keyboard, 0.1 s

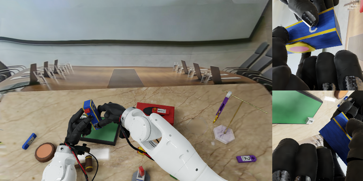R -160 616 435, -92 34 -21, 13 -24 -96, 37, tips 3 -121 192, 6 -170 192, -3 -130 114, 11 -124 105, 25 -126 96. L -178 570 443, 70 -67 24, -11 22 97, 37, tips -21 131 204, -18 171 191, -25 138 99, -4 131 97, 12 130 94. Camera 810, -1 71 70, 100 2 0

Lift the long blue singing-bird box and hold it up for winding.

R> x37 L> x37
